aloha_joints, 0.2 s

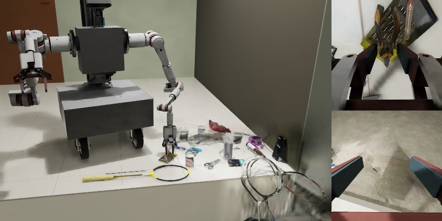R joints 153 -77 -83 -98 11 112 -5, 723 -405 644, 77 -1 -64, -1 -100 1, 78. L joints -79 -65 131 -106 -11 81 -33, 357 359 29, 1 0 -100, -20 -98 0, 37. Torso joints 11. Base. Camera 1967 -372 977, -86 38 -34, 40 92 0
[-1.375, -1.130, 2.287, -1.855, -0.190, 1.407, -0.576, 0.47, 2.670, -1.351, -1.455, -1.714, 0.188, 1.950, -0.088, 1.00, 0.011, 0.000, 0.000, 0.000]

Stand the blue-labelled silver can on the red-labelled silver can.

[-1.375, -1.130, 2.287, -1.855, -0.190, 1.407, -0.576, 0.56, 2.670, -1.351, -1.455, -1.714, 0.188, 1.950, -0.088, 1.00, 0.011, 0.000, 0.000, 0.000]
